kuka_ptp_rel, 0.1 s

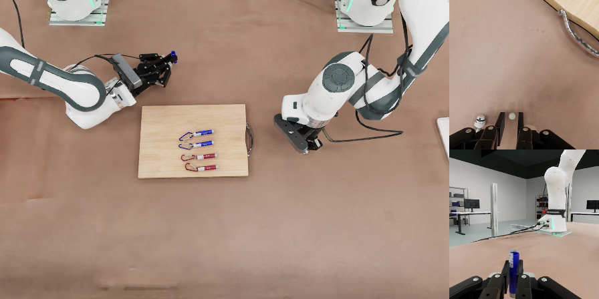R joints -38 65 53 -129 32 121 -144, 256 -146 87, -64 77 0, 77 64 -1, 13. L joints 6 31 -32 -125 31 153 2, 506 247 21, 6 -8 -99, -79 -61 1, 20. Camera 872 23 1030, -32 0 -95, -1 100 0

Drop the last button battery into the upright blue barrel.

R: GRIP(0.2)
L: PTP_REL {A1 0.09, A2 0.14, A3 0.05, A4 -0.07, A5 -0.08, A6 0.36, A7 0.04}
L: GRIP(19.6)
